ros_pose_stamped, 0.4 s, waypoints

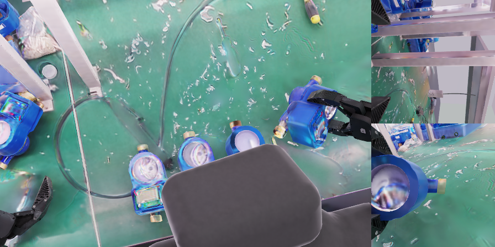R 285 -314 104, 56 62 -56, -53 -25 -81, 80. L 295 337 237, 84 -53 -7, -54 -84 -1, 108. Camera 68 56 1176, 23 -6 -97, -24 -97 0
right_pose: {position: {x: 0.2849, y: -0.3136, z: 0.1039}, orientation: {x: -0.781, y: 0.409, z: -0.118, w: 0.457}}
right_gripper: {position: 0.0800}
left_pose: {position: {x: 0.2947, y: 0.3366, z: 0.2370}, orientation: {x: 0.702, y: -0.208, z: 0.656, w: 0.186}}
left_gripper: {position: 0.1078}

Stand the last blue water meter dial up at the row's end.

right_pose: {position: {x: 0.2911, y: -0.3135, z: 0.1340}, orientation: {x: -0.776, y: 0.407, z: -0.125, w: 0.465}}
right_gripper: {position: 0.0391}
left_pose: {position: {x: 0.2948, y: 0.3367, z: 0.2371}, orientation: {x: 0.702, y: -0.207, z: 0.656, w: 0.186}}
left_gripper: {position: 0.1080}
